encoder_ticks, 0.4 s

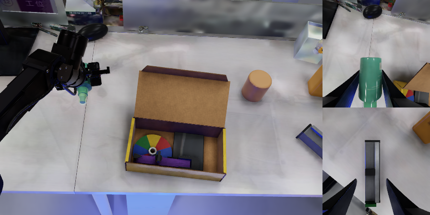R joints -45 130 116 -73 -26 -88, 374 -562 83, 30 29 -91, 69 -72 1, 66. L joints -15 110 98 -44 -7 -24, 488 192 153, 54 -3 -84, 16 -98 14, 47. Camera -4 -1 857, 51 -3 -86, 6 -100 7
1537,3524,3362,1214,1749,1045,66,1874,3297,3167,1551,1971,1770,47

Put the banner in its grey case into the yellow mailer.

1537,3524,3362,1214,1749,1045,66,1796,3268,3135,1568,1946,1703,1
